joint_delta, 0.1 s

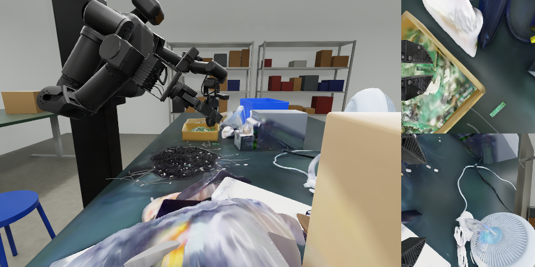R joints 25 -12 -30 -155 -2 70 42, 380 -328 214, 79 22 -57, 27 -96 1, 108. L joints -73 58 -83 -106 97 83 23, 353 277 80, 0 0 -100, -71 -70 0, 21. Camera 352 -943 323, -5 97 -24, 100 5 0

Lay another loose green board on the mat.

L486502462499483474481501
